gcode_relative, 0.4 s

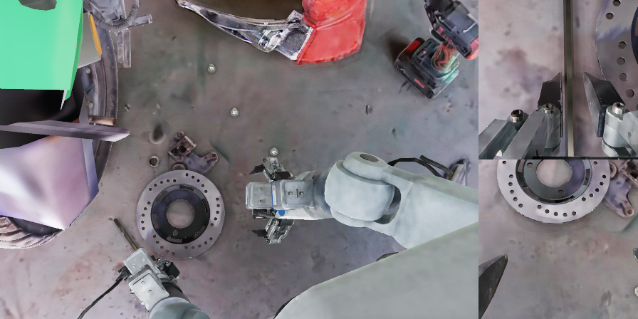R 269 -14 119, 25 43 -87, 94 -31 11, 101. L 248 215 12, 51 15 -85, 29 -96 0, 18. Camera 117 67 1201, 21 -8 -97, -35 -94 0

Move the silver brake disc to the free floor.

T1 G91 G1 X-7.5 Y55.9 Z-20.4 A-3.1 B3.3 C8.7 S101.4
T2 G91 G1 X0.0 Y0.0 Z0.0 A0.0 B0.0 C0.0 S19.7
